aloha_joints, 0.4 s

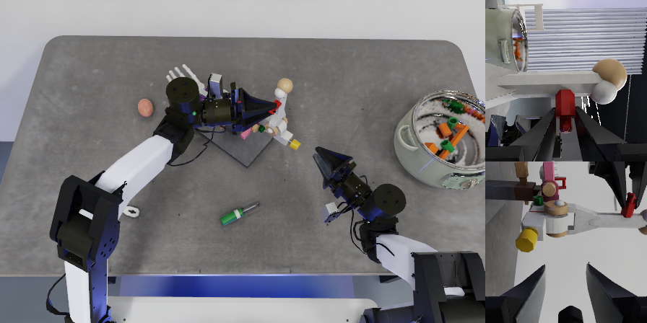R joints 3 87 22 69 -37 -91, 372 -182 187, 77 63 1, -2 2 100, 33. L joints -26 117 87 32 59 -89, 431 -66 279, 9 -100 1, -1 1 100, 16. Camera -1 4 928, 43 -2 -90, 0 -100 2
[-0.451, 2.047, 1.526, 0.567, 1.032, -1.552, 0.18, 0.048, 1.525, 0.390, 1.202, -0.643, -1.583, 0.38]

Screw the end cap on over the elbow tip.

[-0.451, 2.047, 1.526, 0.567, 1.032, -1.552, 0.00, 0.029, 1.798, 0.499, 1.389, -0.811, -2.150, 0.38]
